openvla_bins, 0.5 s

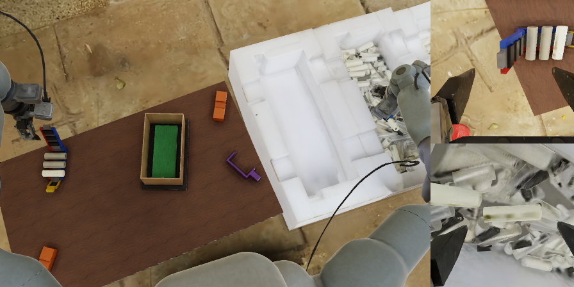R 573 -128 1397, 18 11 98, -73 -65 20, 90. L -496 -49 1178, 0 30 95, -1 95 -30, 78. Camera 1447, 0 -30 -95

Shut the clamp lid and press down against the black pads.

128 128 128 128 128 128 227 126 146 161 127 128 128 167
